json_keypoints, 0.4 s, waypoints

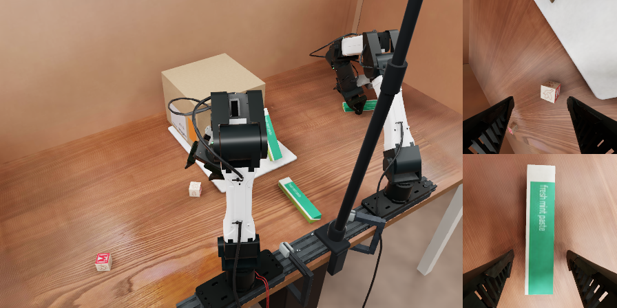R 395 -485 18, -19 -38 -91, -92 39 3, 80. L 320 184 75, 42 35 -84, -51 -67 -54, 70. Camera -428 527 844, 65 -39 -65, -52 -86 -1
{"right": {"points": [418.0, -439.8, 126.4, 441.5, -505.0, 16.3, 349.3, -465.4, 19.0]}, "left": {"points": [270.3, 141.5, 175.6, 297.6, 153.9, 51.1, 343.3, 214.1, 99.4]}}

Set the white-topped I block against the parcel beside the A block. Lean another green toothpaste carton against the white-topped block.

{"left": {"points": [274.6, 146.2, 179.3, 284.4, 167.8, 53.5, 355.1, 201.7, 96.5]}}
